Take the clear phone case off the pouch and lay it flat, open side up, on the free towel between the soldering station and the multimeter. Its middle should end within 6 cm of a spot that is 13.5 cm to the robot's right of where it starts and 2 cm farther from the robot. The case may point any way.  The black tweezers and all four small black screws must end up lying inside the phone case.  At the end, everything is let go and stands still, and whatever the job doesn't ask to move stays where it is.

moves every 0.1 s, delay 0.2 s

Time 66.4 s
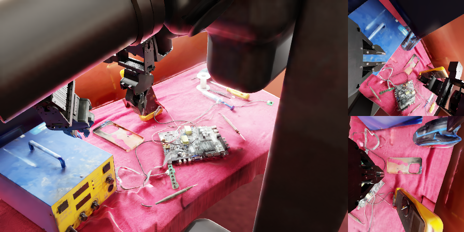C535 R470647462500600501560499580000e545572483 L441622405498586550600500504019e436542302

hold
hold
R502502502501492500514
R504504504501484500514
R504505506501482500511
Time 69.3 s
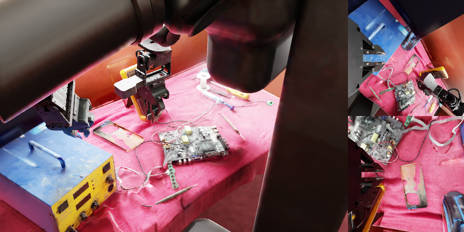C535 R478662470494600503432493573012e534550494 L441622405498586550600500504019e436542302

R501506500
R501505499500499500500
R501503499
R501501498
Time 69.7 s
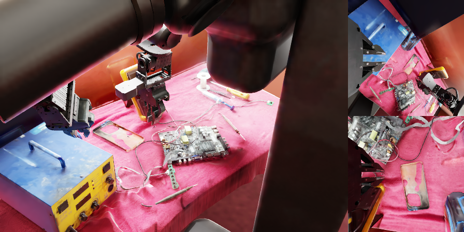C535 R478664471494600503432493573012e534551494 L441622405498586550600500504019e436542302

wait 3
R501503499
R501505500
R501506501
R501506501
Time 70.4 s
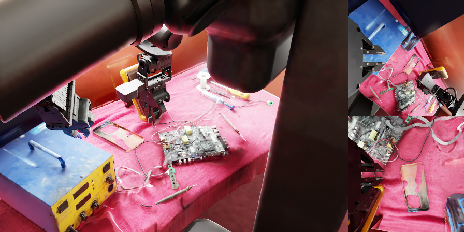C535 R479665471494600503431493572012e534552494 L441622405498586550600500504019e436542302

R501506501
R502506501
R501505500
R501506500
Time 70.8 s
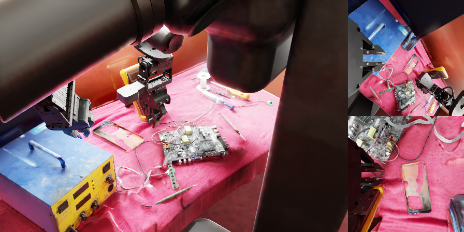C535 R479667471494600503431493572012e534553493 L441622405498586550600500504019e436542302

R500506499
R500505499
R500503499
R500502500
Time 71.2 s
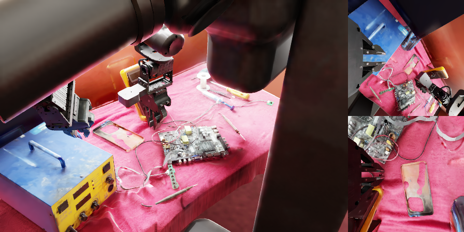C535 R479669471494600503431493572012e534554493 L441622405498586550600500504019e436542302

hold
R500500500
hold
R500499500
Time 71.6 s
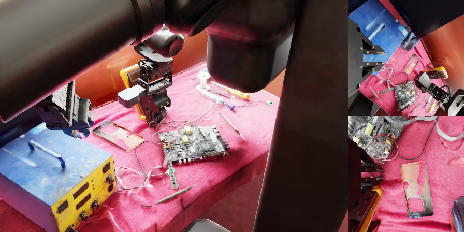C535 R479670471494600503431494572013e534554492 L441622405498586550600500504019e436542302

R500498500
hold
R500499502
R500500502
R500500502500500500487
R500500502500500500487
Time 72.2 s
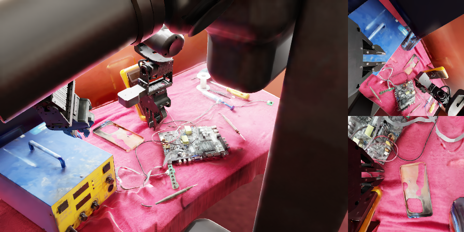C535 R479669471494600503431494572013e534554492 L441622405498586550600500504019e436542302

R500500502500500500494
hold
hold
hold
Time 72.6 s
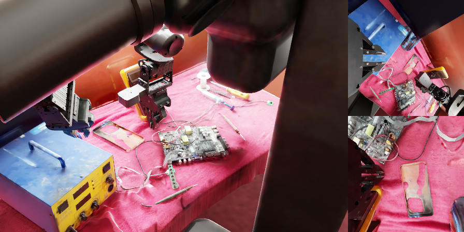C535 R479669471494600503431494572004e534553493 L441622405498586550600500504019e436542302

R500478500
R500456500
R495466501
R496488501
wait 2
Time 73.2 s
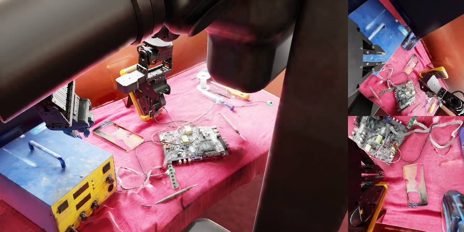C535 R479658471493600503431494572004e535548496 L441622405498586550600500504019e436542302

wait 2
R491501489500504499496
R481501480499507498496
R473501471498508498496
R475502474498509498496
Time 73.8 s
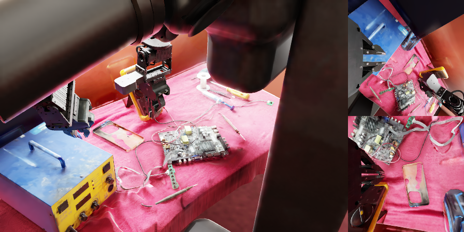C535 R476659468496600503435495576004e532550493 L441622405498586550600500504019e436542302

R485502483498505499496
R487505486499505499496
R487508486499507498496
R486508482498506498496
